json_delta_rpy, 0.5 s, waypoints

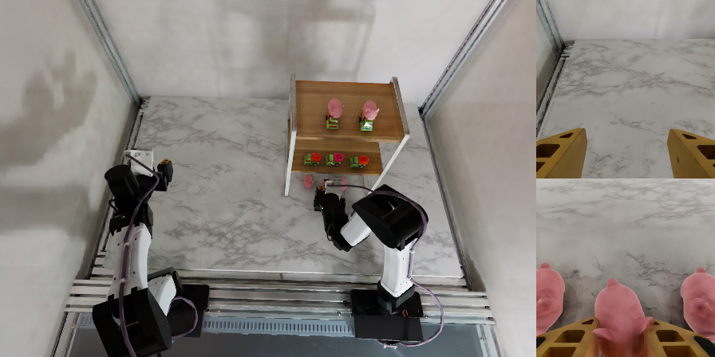R 366 -155 19, 91 0 -42, 0 -100 0, 22. L 336 369 212, 93 -2 -36, -2 -100 0, 49. Camera -127 47 978, 48 0 -88, 3 -100 2

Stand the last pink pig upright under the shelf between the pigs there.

{"right": {"position": {"x": 6.6, "y": 0.5, "z": -4.8}, "rotation": {"roll": -0.4, "pitch": 0.0, "yaw": 0.5}, "grip": 0.20}, "left": {"position": {"x": 0.1, "y": -0.2, "z": 0.0}, "rotation": {"roll": -0.1, "pitch": 0.1, "yaw": -0.1}, "grip": 0.54}}
